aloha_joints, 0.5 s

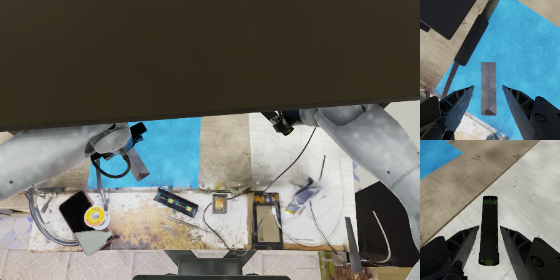R joints 130 42 -150 -79 41 42 21, 500 -194 29, 36 33 -87, 67 -74 0, 38. L joints 34 -33 -8 -106 -144 3 74, 381 230 58, 16 11 -98, 56 -83 0, 54. Camera 93 2 837, 38 0 -93, 0 -100 0
[0.598, -0.572, -0.132, -1.842, -2.516, 0.053, 1.288, 0.65, 2.263, 0.738, -2.612, -1.374, 0.723, 0.737, 0.371, 0.46]

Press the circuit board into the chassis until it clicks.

[0.598, -0.572, -0.132, -1.842, -2.516, 0.053, 1.288, 0.66, 2.255, 0.750, -2.618, -1.353, 0.718, 0.718, 0.369, 0.22]
